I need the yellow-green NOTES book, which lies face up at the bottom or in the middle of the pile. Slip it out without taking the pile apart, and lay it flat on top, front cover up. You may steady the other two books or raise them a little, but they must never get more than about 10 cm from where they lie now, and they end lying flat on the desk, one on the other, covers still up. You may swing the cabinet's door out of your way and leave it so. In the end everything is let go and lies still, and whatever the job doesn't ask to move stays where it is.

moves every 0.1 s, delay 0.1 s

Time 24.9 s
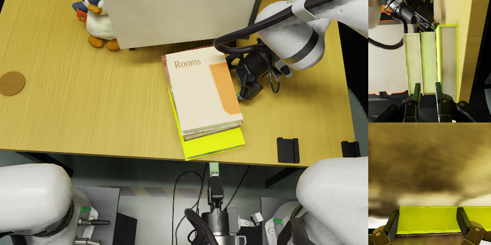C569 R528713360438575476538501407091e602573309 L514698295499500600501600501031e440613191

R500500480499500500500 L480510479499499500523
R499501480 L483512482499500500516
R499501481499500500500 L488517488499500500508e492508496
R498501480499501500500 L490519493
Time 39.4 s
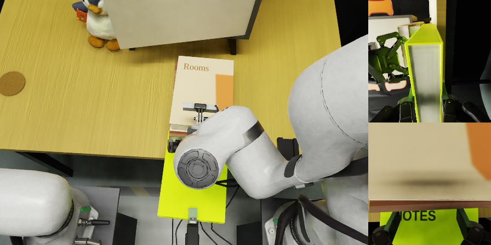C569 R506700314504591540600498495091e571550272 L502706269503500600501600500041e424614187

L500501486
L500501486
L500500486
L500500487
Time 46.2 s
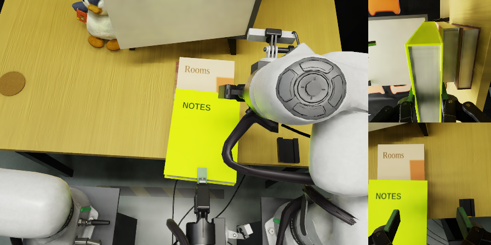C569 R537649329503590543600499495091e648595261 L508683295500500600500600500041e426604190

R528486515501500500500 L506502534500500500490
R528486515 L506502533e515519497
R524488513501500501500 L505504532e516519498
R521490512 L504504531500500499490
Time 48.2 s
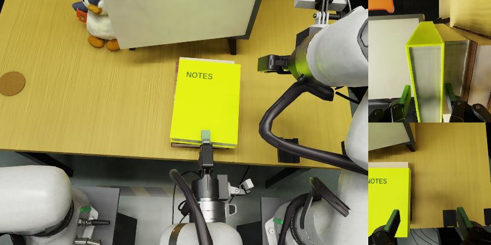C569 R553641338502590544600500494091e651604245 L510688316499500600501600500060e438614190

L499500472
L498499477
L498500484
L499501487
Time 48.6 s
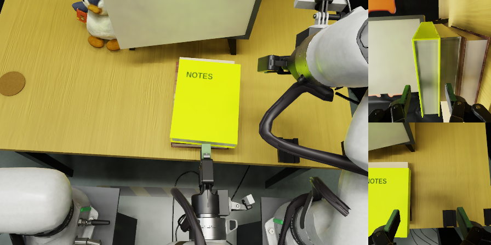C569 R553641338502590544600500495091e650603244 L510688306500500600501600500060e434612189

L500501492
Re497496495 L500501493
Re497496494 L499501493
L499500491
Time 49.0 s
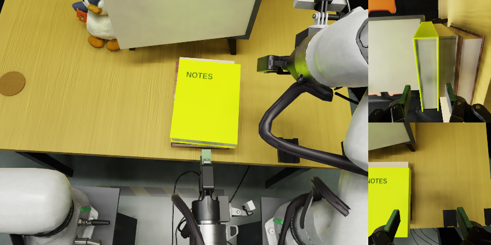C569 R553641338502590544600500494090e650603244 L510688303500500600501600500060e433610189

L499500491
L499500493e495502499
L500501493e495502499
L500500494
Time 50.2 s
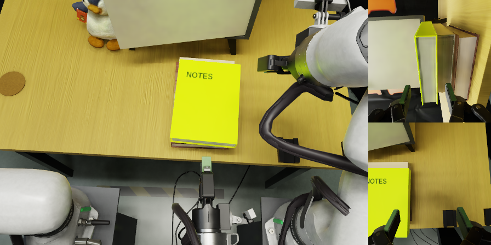C569 R553641338502590544600500494091e650602243 L510688299499500600501600500060e431610189

hold
hold
hold
hold
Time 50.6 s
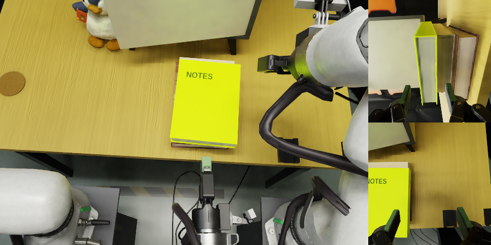C569 R553641338502590544600500494091e650602243 L510688299499500600501600500060e431610189

hold
hold
hold
hold
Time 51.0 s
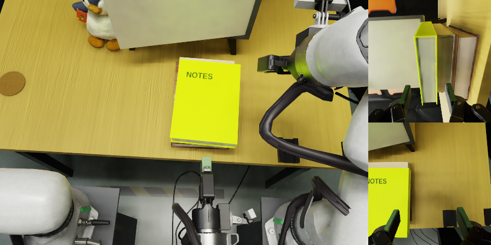C569 R553641338502590544600500494091e650602243 L510688299499500600501600500060e431610189

done
